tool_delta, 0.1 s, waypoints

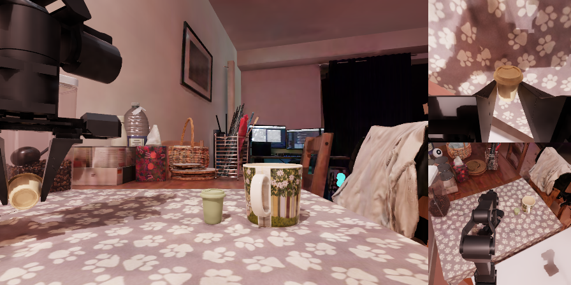R -204 45 262, -1 100 -2, 80 2 60, 25. Camera 102, 0 -3 100, 100 0 0

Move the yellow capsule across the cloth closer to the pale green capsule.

R497592502501500546495
